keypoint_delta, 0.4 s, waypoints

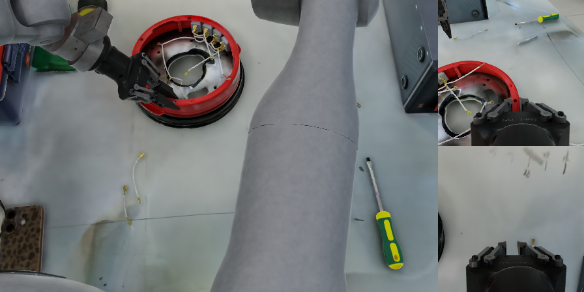R 180 847 629, -2 100 7, 98 0 18, 20. L -96 835 481, 69 71 -15, -21 0 -98, 14. Camera 904, -2 91 42, 100 2 0

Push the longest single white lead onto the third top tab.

R529517503507500495498500495 L500503498502500513496500487
